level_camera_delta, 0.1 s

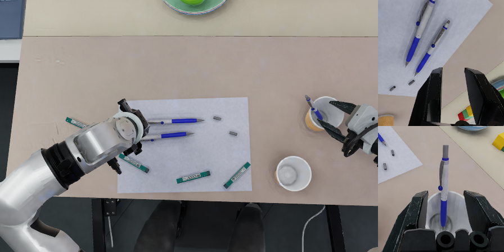R 234 743 156, -67 47 57, 58 -15 80, 38. L -134 758 149, 12 93 35, -54 -24 81, 23. Camera 864, -5 98 18, 100 5 0

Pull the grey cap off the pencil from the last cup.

R500500500500500500501 L499495508501496493501
